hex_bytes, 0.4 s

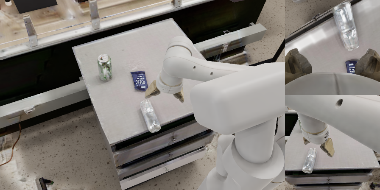R 84 795 551, -9 99 10, -99 -10 7, 131. Camera 912, 0 81 58, 100 0 0

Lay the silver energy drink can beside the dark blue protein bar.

99BA4E9A688B7F03E4562
